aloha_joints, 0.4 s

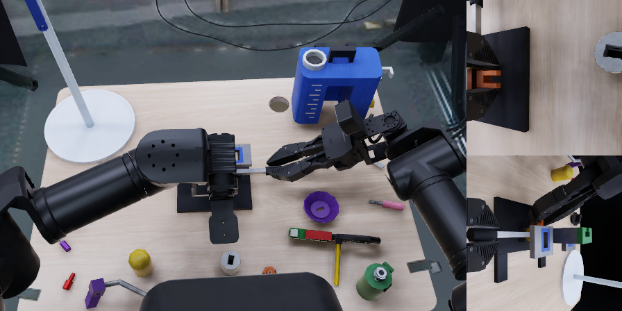R joints -37 -34 33 -63 -17 -1 79, 523 -116 54, 0 86 -51, 100 0 -1, 18. L joints -66 23 -77 -91 -51 -23 -84, 489 12 53, 43 0 -91, 0 100 0, 32. Camera 19 0 906, 54 -3 -84, -5 -100 0
[-1.160, 0.397, -1.347, -1.592, -0.889, -0.395, -1.467, 0.30, -0.642, -0.593, 0.579, -1.098, -0.298, -0.018, 1.372, 0.17]

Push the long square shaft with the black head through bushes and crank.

[-1.164, 0.399, -1.352, -1.595, -0.884, -0.393, -1.465, 0.30, -0.641, -0.579, 0.587, -1.117, -0.289, 0.000, 1.352, 0.00]
